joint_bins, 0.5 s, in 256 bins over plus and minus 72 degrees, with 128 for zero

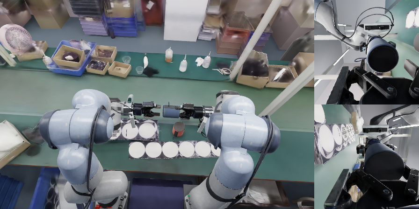R joints 21 14 -35 -138 83 77 -61, 441 -85 258, 1 100 0, 0 0 100, 80. L joints 11 10 -10 -141 -88 91 61, 439 1 258, 0 -100 -1, 0 1 -100, 88. Camera -90 22 1123, 55 0 -83, 5 -100 3

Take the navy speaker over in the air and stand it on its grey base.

128 128 128 128 128 128 128 112 128 128 128 128 128 128 128 255
